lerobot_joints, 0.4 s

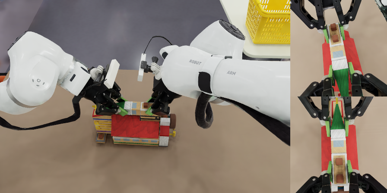R joints 23 -2 9 -127 37 137 -80, 454 -30 170, 1 49 -87, 100 -2 0, 32. L joints -110 -31 79 -136 -19 150 82, 455 56 165, -1 -70 -72, -100 3 -1, 31. Camera 12 -32 778, 62 3 -78, 4 -100 0
{"right_j1.pos": 23.2, "right_j2.pos": -2.2, "right_j3.pos": 9.3, "right_j4.pos": -127.2, "right_j5.pos": 36.8, "right_j6.pos": 137.2, "right_j7.pos": -80.2, "right_grip.pos": 36, "left_j1.pos": -109.8, "left_j2.pos": -30.5, "left_j3.pos": 79.1, "left_j4.pos": -136.0, "left_j5.pos": -18.9, "left_j6.pos": 150.5, "left_j7.pos": 82.4, "left_grip.pos": 36}

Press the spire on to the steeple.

{"right_j1.pos": 23.3, "right_j2.pos": -1.9, "right_j3.pos": 9.6, "right_j4.pos": -127.0, "right_j5.pos": 37.1, "right_j6.pos": 137.1, "right_j7.pos": -80.1, "right_grip.pos": 0, "left_j1.pos": -109.3, "left_j2.pos": -30.8, "left_j3.pos": 78.9, "left_j4.pos": -136.2, "left_j5.pos": -18.7, "left_j6.pos": 150.4, "left_j7.pos": 82.7, "left_grip.pos": 0}
